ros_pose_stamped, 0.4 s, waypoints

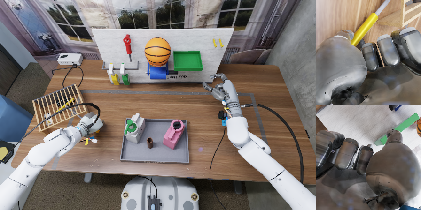R 661 -215 230, 63 65 -42, -72 70 0, 45, tips -61 -132 236, -57 -186 238, -27 -138 139, -6 -140 136, 14 -147 129. L 509 342 27, 24 49 -84, 91 -40 3, 16, tips -57 143 235, -58 170 236, -27 136 142, -7 138 139, 12 145 130. Camera 152 3 853, 52 1 -85, 2 -100 -1
right_pose: {position: {x: 0.6611, y: -0.2149, z: 0.2303}, orientation: {x: -0.328, y: 0.777, z: 0.208, w: 0.495}}
right_gripper: {position: 0.0452}
right_thumb: {thumb_x: -0.0605, thumb_y: -0.1318, thumb_z: 0.2362}
right_index: {index_x: -0.0571, index_y: -0.1864, index_z: 0.2377}
right_middle: {middle_x: -0.0266, middle_y: -0.1383, middle_z: 0.1388}
right_ring: {ring_x: -0.0056, ring_y: -0.1401, ring_z: 0.1356}
right_little: {little_x: 0.0138, little_y: -0.1469, little_z: 0.1285}
left_pose: {position: {x: 0.5094, y: 0.3425, z: 0.0274}, orientation: {x: -0.800, y: -0.527, z: -0.247, w: 0.145}}
left_gripper: {position: 0.0164}
left_thumb: {thumb_x: -0.0573, thumb_y: 0.1431, thumb_z: 0.2347}
left_index: {index_x: -0.0576, index_y: 0.1699, index_z: 0.2362}
left_middle: {middle_x: -0.0275, middle_y: 0.1362, middle_z: 0.1425}
left_ring: {ring_x: -0.0066, ring_y: 0.1382, ring_z: 0.1386}
left_little: {little_x: 0.0125, little_y: 0.1450, little_z: 0.1305}

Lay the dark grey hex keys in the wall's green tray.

right_pose: {position: {x: 0.6611, y: -0.2149, z: 0.2302}, orientation: {x: -0.328, y: 0.777, z: 0.209, w: 0.495}}
right_gripper: {position: 0.0471}
right_thumb: {thumb_x: -0.0601, thumb_y: -0.1329, thumb_z: 0.2361}
right_index: {index_x: -0.0568, index_y: -0.1855, index_z: 0.2376}
left_pose: {position: {x: 0.5221, y: 0.3345, z: 0.0275}, orientation: {x: -0.800, y: -0.529, z: -0.246, w: 0.143}}
left_gripper: {position: 0.0000}
